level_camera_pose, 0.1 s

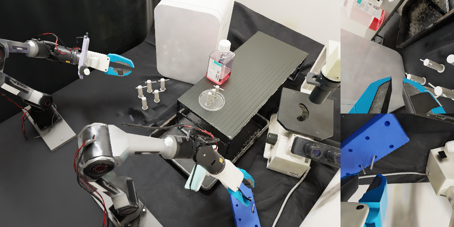R 251 814 314, 62 78 -5, 46 -31 84, 30. L -160 726 801, 95 32 1, -28 83 -48, 13. Camera 904, 0 79 62, 100 0 0
R563703329562578495546469584030 L460681450595532501472583452013

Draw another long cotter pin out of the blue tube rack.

R562705328561579494546470583031 L460682450595532501472583452014
